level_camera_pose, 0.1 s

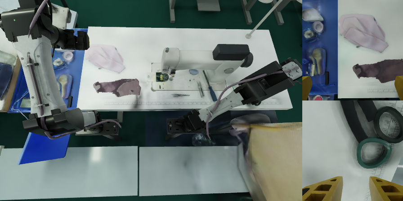R 587 780 311, -2 100 -1, 14 -1 -99, 28. L -280 514 395, -1 87 49, 100 1 1, 94. Camera 840, 4 95 31, 100 -5 0
R647695328498600499514499401028 L430629349499587549600501501094

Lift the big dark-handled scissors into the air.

R648697327498600499513500401028
